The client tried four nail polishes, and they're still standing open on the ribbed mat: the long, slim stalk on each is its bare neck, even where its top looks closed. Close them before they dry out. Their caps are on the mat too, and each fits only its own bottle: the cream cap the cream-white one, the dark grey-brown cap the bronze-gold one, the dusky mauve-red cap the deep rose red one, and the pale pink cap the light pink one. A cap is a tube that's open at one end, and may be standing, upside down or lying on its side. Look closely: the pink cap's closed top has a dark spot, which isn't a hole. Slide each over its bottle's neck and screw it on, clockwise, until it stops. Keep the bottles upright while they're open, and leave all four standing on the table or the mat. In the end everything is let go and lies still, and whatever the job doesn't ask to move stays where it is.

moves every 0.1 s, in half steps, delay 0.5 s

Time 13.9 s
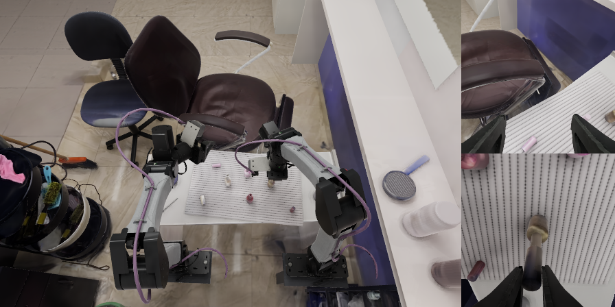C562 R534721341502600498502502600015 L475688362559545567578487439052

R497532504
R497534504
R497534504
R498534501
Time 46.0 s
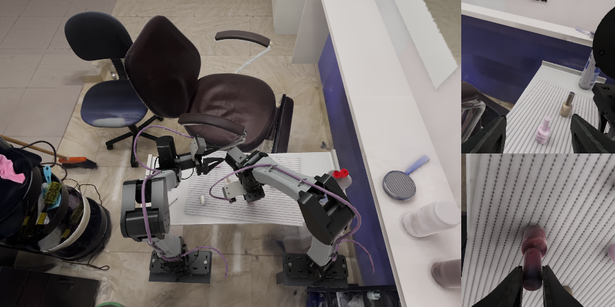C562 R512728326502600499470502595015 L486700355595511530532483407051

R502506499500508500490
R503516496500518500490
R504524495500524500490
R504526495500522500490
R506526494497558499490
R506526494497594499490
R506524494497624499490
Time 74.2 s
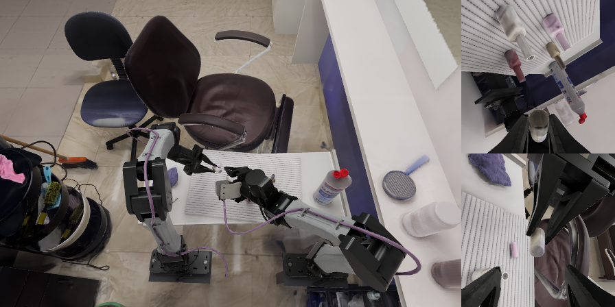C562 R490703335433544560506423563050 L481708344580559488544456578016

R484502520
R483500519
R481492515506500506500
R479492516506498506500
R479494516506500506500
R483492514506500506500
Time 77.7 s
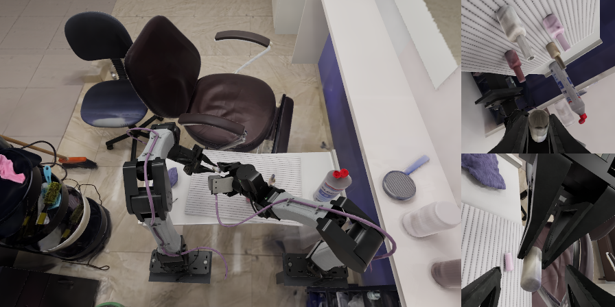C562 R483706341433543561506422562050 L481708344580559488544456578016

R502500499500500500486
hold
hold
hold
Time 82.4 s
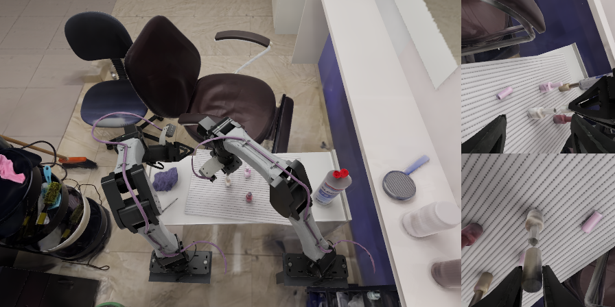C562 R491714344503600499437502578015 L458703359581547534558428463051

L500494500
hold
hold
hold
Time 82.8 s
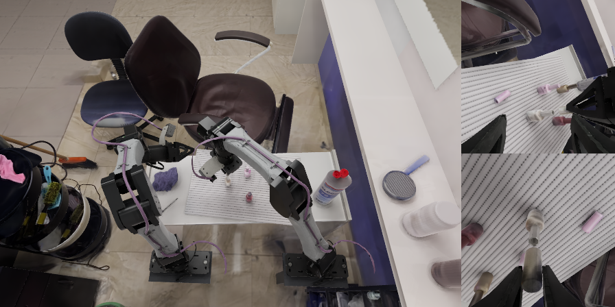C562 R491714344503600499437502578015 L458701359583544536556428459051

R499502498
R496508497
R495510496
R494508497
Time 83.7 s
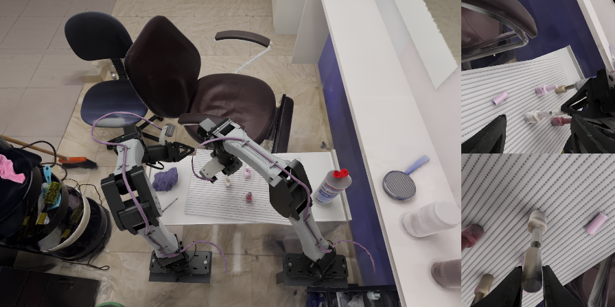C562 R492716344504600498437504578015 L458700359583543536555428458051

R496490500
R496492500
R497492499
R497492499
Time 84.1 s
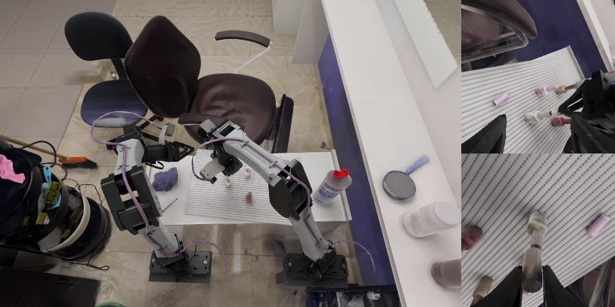C562 R492717344504600498437504578015 L458700359583543536556428458051

R497496499
hold
hold
hold
hold
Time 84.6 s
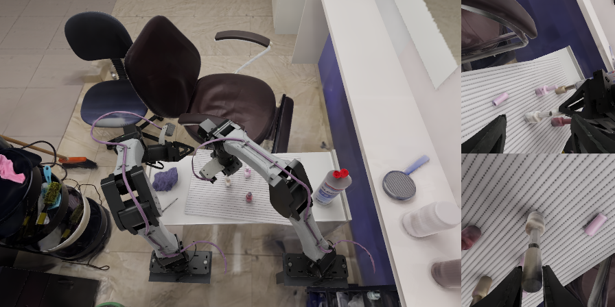C562 R491716344503600499438502578015 L458700359583543536556428458051

R499502498
R496502497
R495502496
R494502497
R496502497
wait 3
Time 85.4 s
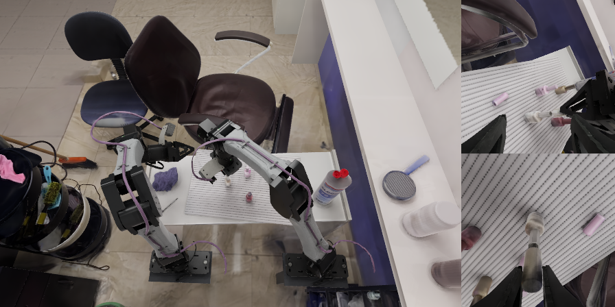C562 R491716344502600500438502578015 L458700359583543536556428458051

R499506503
R501512502
R501518502
R501524502
R501524502
R501522502
R501524502
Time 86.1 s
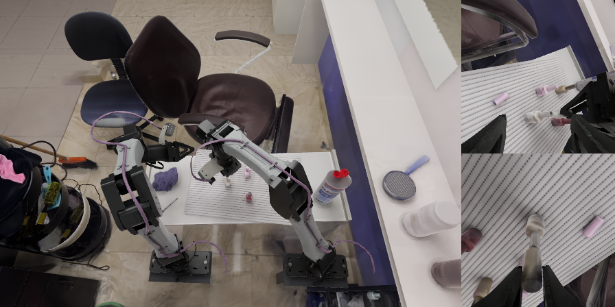C562 R490716343502600500438501578015 L458700359583543536556429458051

R501524502
R501522502
R501522502
R503524501
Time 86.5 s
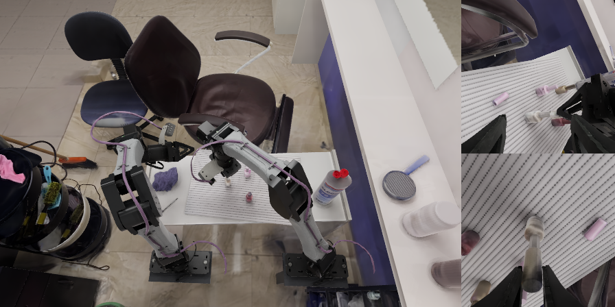C562 R490718343502600500438502578015 L458700359583543536556429458051

R501524502
R501524502
R501522502
R500526500
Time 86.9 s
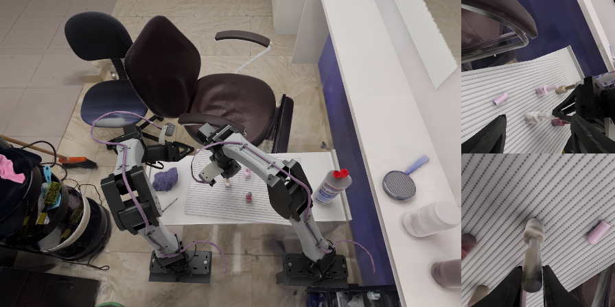C562 R490721343502600500438502578015 L458700359583543536556429458051

R500526500
R502528499
R502526499
R500522500
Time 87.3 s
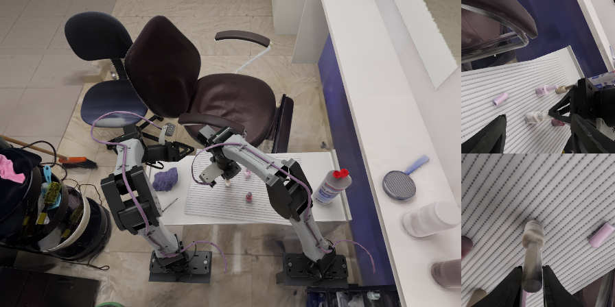C562 R490724344502600500438501578015 L458700359583543536556429458051

R500516500
R502514499
R502514499
R502514499
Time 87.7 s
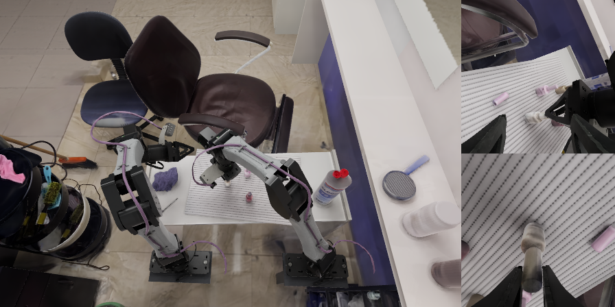C562 R490726343502600500438501578015 L458700359583543536556429458051

R502514499
R502514499
R502512499
R502512499
R500500500500500500490
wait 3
R502506499500510500490
R503514498497518499490
R505522497497526499490
R504524495497522499490
R503526494496556500490
R503526496495592498490
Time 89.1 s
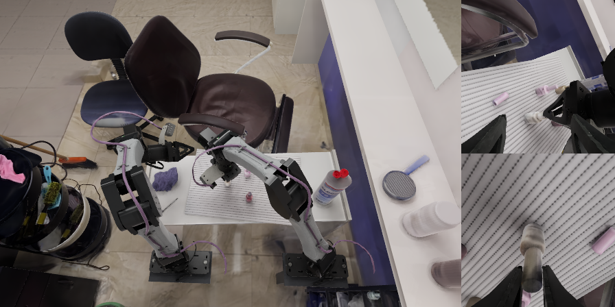C562 R490727344502600501438501578015 L458700359583543536556428458051

R503526496495622498490
R502526495493638499490
R503526496493648499490
R503528496493652499490
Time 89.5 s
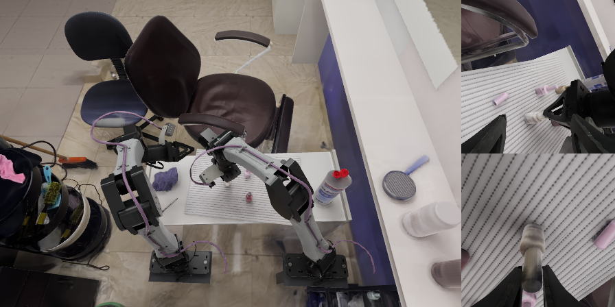C562 R490727344501600501449500586015 L458700359583543536556428458051

R504528495493654499490
R505530497493656499490
R505530497495656498490
R505530497495658498490
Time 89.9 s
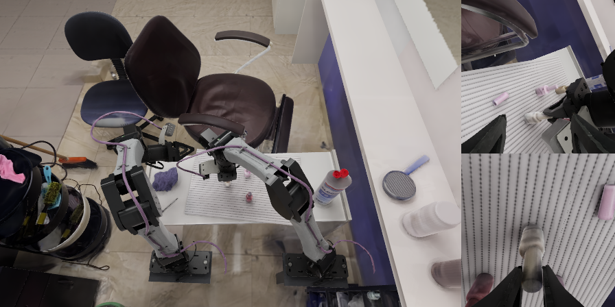C562 R490727344501600501506499600015 L458700359583543536556428458051

R503530498495658498490
R504530500495658498490
R503530501496656497490
R504530503496656497490
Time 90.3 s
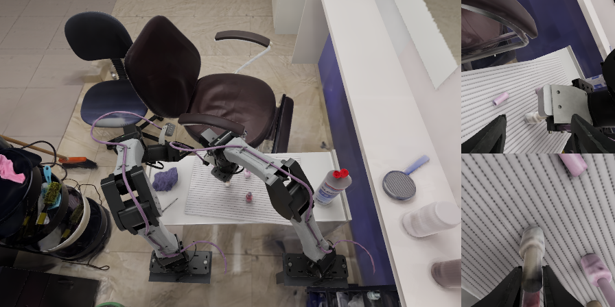C562 R491727345500600500564500577015 L458700359583543536556428458051

R505528504498658497490
R505528504498658497490
R507528505500616496490
R507530505500572496490
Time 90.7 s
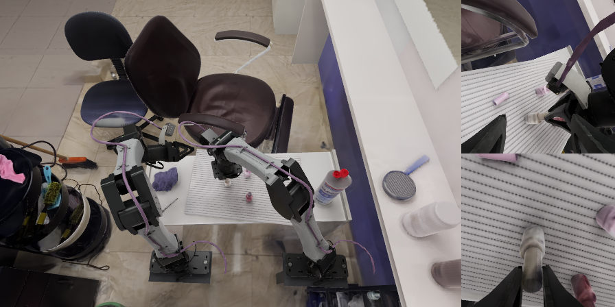C562 R492727344500600499599501514015 L458700359583543536556428458051

R509530504499538494490
R509530504499520494490
R500500500500500500490
R500500500500500500490
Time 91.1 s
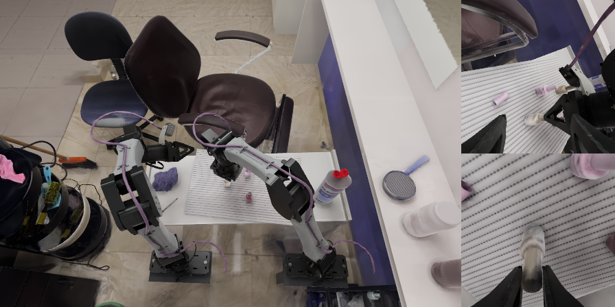C562 R492727343498600499584501445015 L458700359583543536556428458051

R501498502
hold
hold
hold
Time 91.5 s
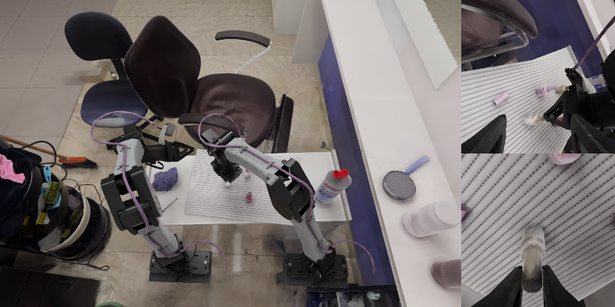C562 R492727343497600499570501429015 L458700359583543536556428458051

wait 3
R500500504
R500500504
R500500504
R500480504 L510504497507500501500
R503460505 L521506493515502503500
R515434510 L537510484526506501500
R528410517503502498490 L547506482535508501500
R533412518 L544498489535508501500
R548408519504502495490 L544494493538508499500
R556404519503502494490 L544492496541508500500
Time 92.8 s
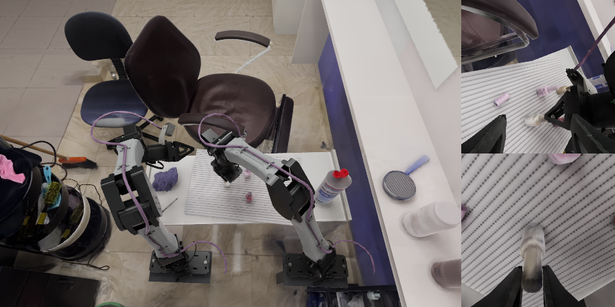C562 R492727343497600499570501429015 L458701359582543537556429457051

R561400519505500493490 L546492492541510500500
R566394523506500494490 L549492493545510498500
R572398517505500493490 L550490495547510499500
R567406513506500490490 L544490493545510498500
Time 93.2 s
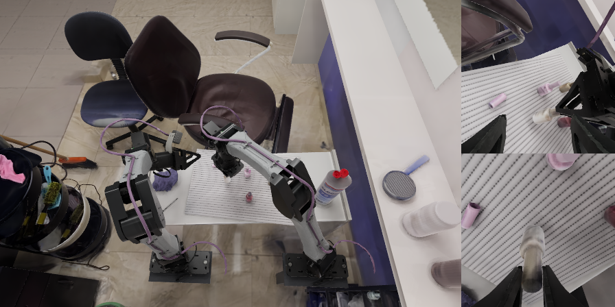C562 R494719345496600498568501427015 L464704356582541539557437447051

R551430506504498491490 L551488492550510499500
R535456497504496491490 L555486492556512501500
R527474494504496491490 L565490484560514501500
R521478497505496493490 L563486490563512501500
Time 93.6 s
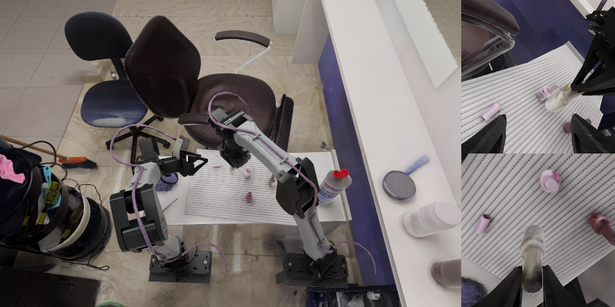C562 R500708350496600498566501425015 L472707352584535542555446436051

R520478498505496493490 L541478500551506501500
R518478499505496493490 L534482504548504503500
R516478500506498494490 L532484505545502502500
R508480502507498496490 L536496496540504502500
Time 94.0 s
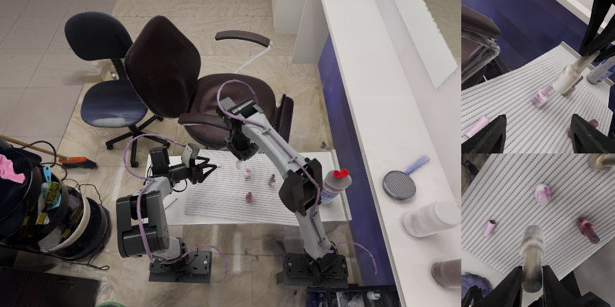C562 R504702351497600498566500425015 L481710349586528542551459424051

R505482504506500499490 L528498496531502501500
R502484503 L520490498531500501500
R503488501 L518488499529500502500
R501494497 L519494494526500501500
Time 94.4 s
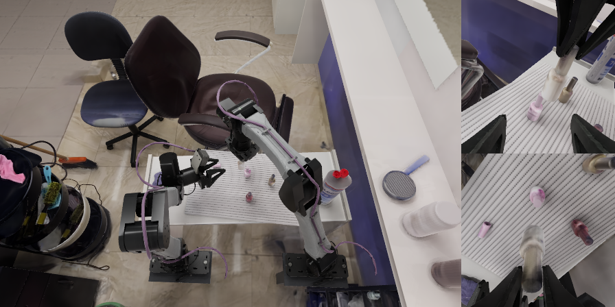C562 R506701350499600497567498425015 L487709347588520543547474416051

L519498494522500502500
R499504498 L517500493521500500500
R499504498 L518498495521500500500
R499504498 L513498495519498501500
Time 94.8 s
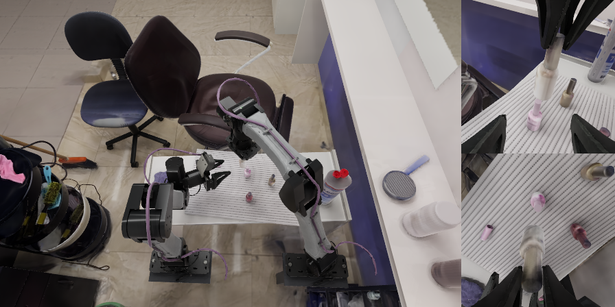C562 R507699351500600500567500426015 L491710346589514543544487411051

R499504498 L509494495514498501500
R500504500 L505494497510498501500
R500504500 L503496496507498501500
R499504498 L503498496
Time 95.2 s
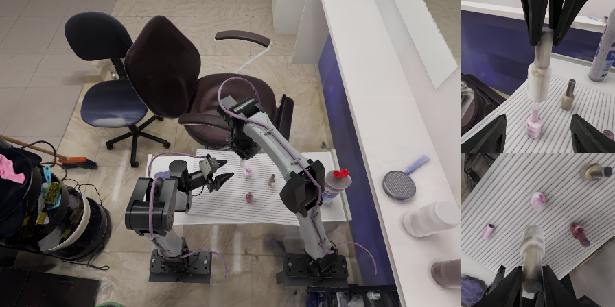C562 R507698351500600501567500426015 L494711346590512542543493410051

R499504498 L503498496
R501506497 L503498496
R501506497 L503500496
R501506497
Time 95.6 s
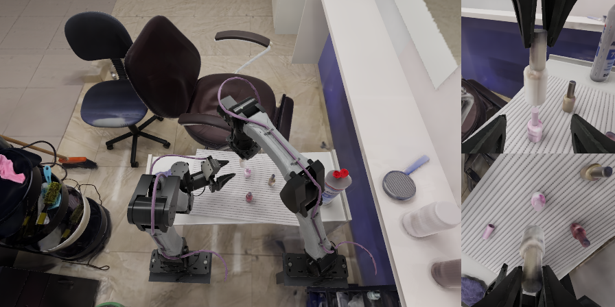C562 R507698351500600501567500426015 L495711346590510542543497410051

R501506497
R501506497
R501504497
R499504498
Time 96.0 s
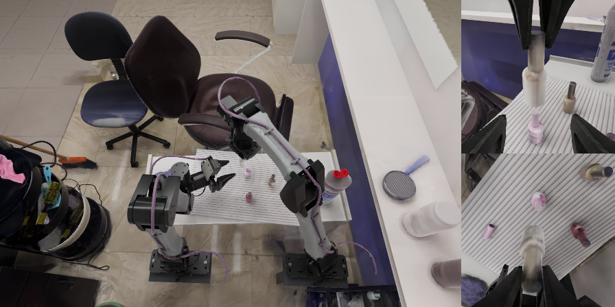C562 R507698351500600501567501426015 L495710345590510543543499410051

R500504500
R499504498
R500504500
R499504498
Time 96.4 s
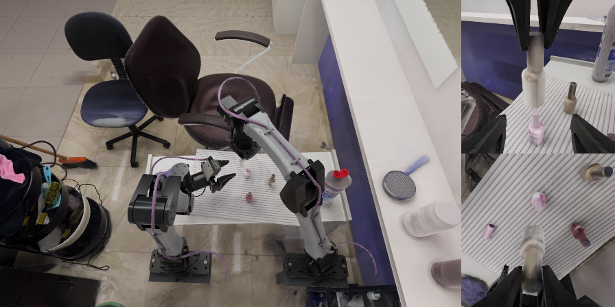C562 R507698351500600501567500426015 L495710345590509543544500410051

R500504500
R499504498
R499504498
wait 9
L517504509
L528504517
L531502522
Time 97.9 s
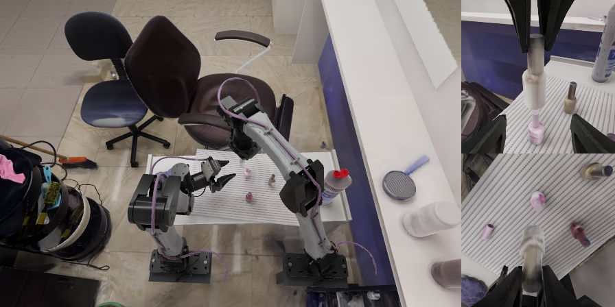C562 R507699351500600500567500425015 L495710345590509543544500410051

L526492529504496500500
L520488532506494499500
L518488529506494499500
L515490526505494497500
L512488525505494497500
L512486525505496497500
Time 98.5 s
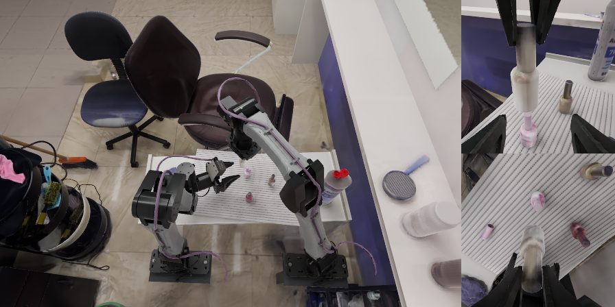C562 R507699351500600500567500425015 L500713346591511541541497409051

L514484524508496498500
L510484522508496498500
L505486518506496499500
L502484515506496499500
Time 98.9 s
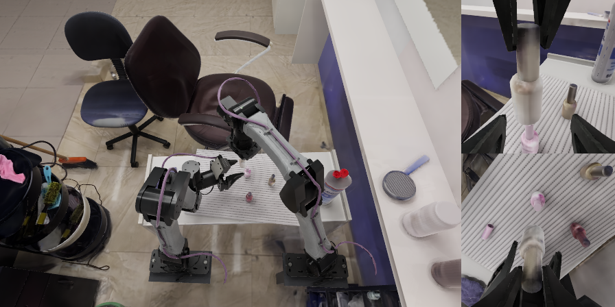C562 R507699351500600500567500425015 L503714348590512542542497409051

L499484514506498499500
L501484513505498497500
L501484513505498497460
L500486509505498497460
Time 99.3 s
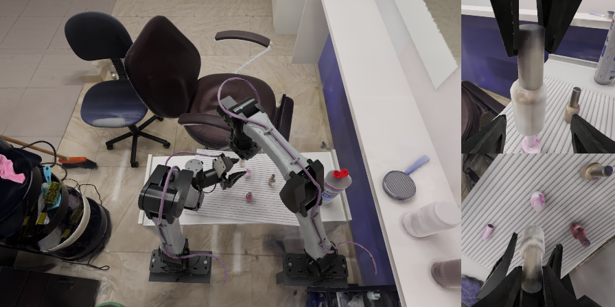C562 R507699351500600500567500425015 L505714349590512542543497410051

L498490505503498498467
L500490504503500498476
L500490504503500498476
L500490504503500498476
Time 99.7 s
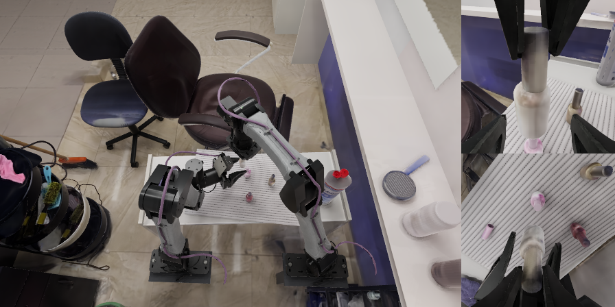C562 R507699351500600500567500425015 L505713350590511543543498410033

R501500502501512502490 L500490504
R501500502501526502490 L499492503
R500500500501538502490 L500492504
R497500499501544502490 L500490504
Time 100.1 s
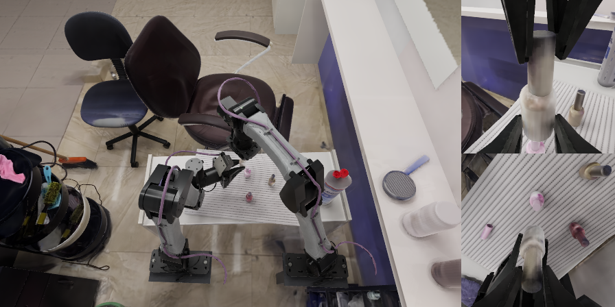C562 R507699351500600500567499425015 L505713350590511543543498410025

R498498501501548502490 L500490504
R498498501501550502490 L500490504
R500500500500500500490 L500500500500500500490
R500500500500500500490 L500500500500500500490
hold
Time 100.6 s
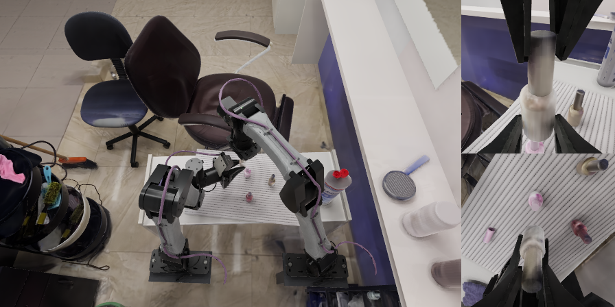C562 R507699350501600500557499418015 L505713350590511543543497410025

hold
hold
L500500500500500500528
L500500500500500500528
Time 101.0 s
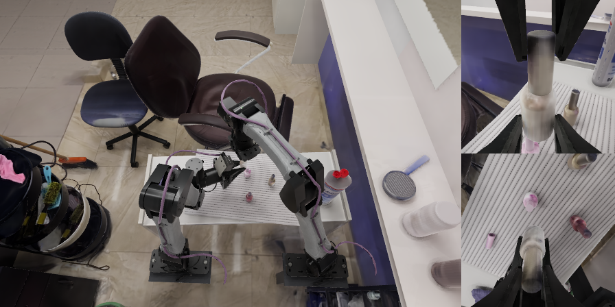C562 R508699350501600499551498414015 L506713349591511540541496409025

L500502500500500500523
L498518492492500502500
L498524488489500504500
L499526487489502504500
L485522481489502504500
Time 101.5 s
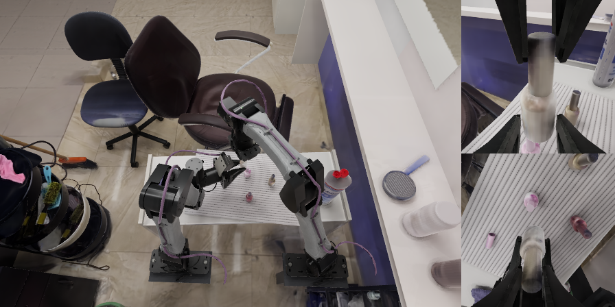C562 R508699350501600499551498414015 L506711351591508541541499409051

L470514480492502502500
L457498481489500501500
L449480483487498498500
R513510490 L455468489480498497500
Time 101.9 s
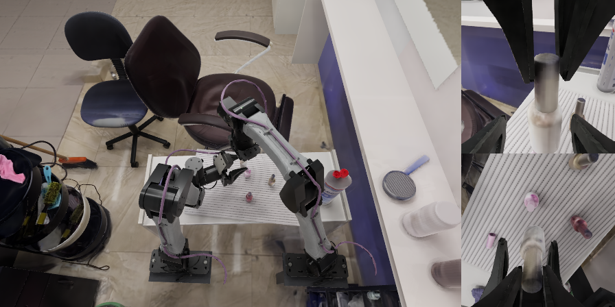C562 R508699350501600499551498414015 L506711351591508542542499409051

R529520482 L460470490469498494500
R537534477 L469478494458498494500
R534528490517500514490 L473482501450498493500
R518514508524498519490 L481486504455498493500
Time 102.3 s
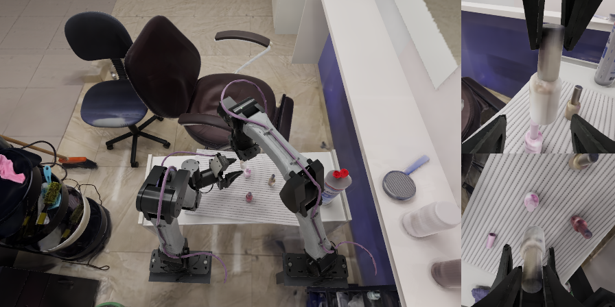C562 R508699350501600499551498414015 L500712349589511544545493411051

R508526518525498520490 L483488503457498492500
R498536529524496519490 L485492497458498494500
R499546523520496516490 L484488500462498494500
R491524528522496515490 L490486499474498494500
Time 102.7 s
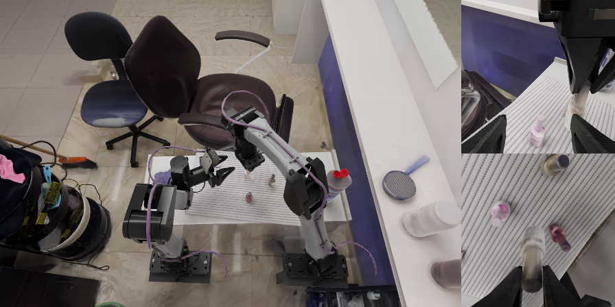C562 R514708342508599488550486414015 L494706349588514546548484414051

R485512534523496517490 L495492496481502495500
R482504538523496517490 L501496493488504495500
R484506532521496513490 L500492496495504496500
R487506530519496513490 L502486499
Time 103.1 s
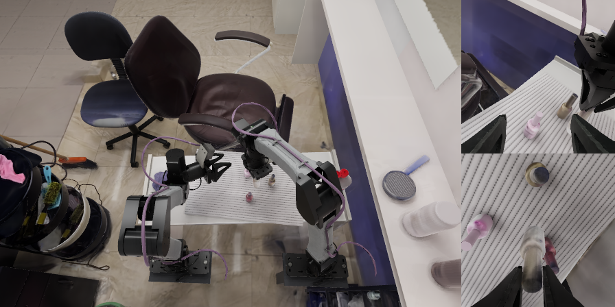C562 R521718338507599489549487414015 L490703351586521546551466421051

R486502528518498511490 L500484500
R486500528518498511490 L500486500
R488496527518498511490 L500488500
R488496527515498510490 L502494499
